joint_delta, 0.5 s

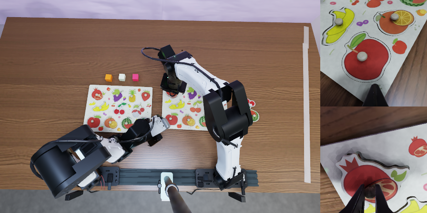R joints 26 125 92 -56 -1 41, 365 -60 26, 0 2 -100, -25 -97 -2, 11. L joints -50 101 14 50 8 6, 204 -21 18, 42 -70 -58, -86 -51 0, 0. Camera 60 0 795, 29 -1 -96, 1 -100 1

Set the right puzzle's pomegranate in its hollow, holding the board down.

R504497494506511507493 L500506497462493501500
